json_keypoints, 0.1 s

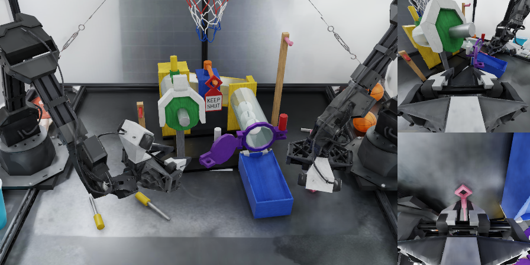R -33 -274 16, 32 -6 -94, 21 98 1, 14. L -93 64 130, 74 -65 -20, -66 -75 -1, 50. Camera -830 7 729, 81 1 -59, 1 -100 0
{"right": {"points": [-71.9, -267.1, 129.8, -36.8, -291.3, 16.3, -29.6, -257.6, 16.6]}, "left": {"points": [-181.4, 141.7, 153.9, -116.1, 38.1, 129.2, -70.0, 90.4, 129.9]}}

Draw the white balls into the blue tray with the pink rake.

{"right": {"points": [-74.0, -267.5, 137.5, -37.3, -284.6, 24.1, -33.1, -265.1, 24.3]}, "left": {"points": [-181.5, 141.7, 153.9, -116.3, 37.8, 129.1, -69.8, 90.7, 129.9]}}
